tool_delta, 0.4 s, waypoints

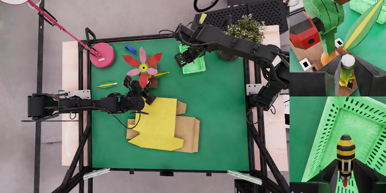R 138 775 227, -3 100 3, 88 2 48, 17. L -82 766 104, 51 56 65, 79 0 -62, 15. Camera 854, -12 99 4, 99 12 0

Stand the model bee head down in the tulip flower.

R501498490501500500483 L500500500500499501485
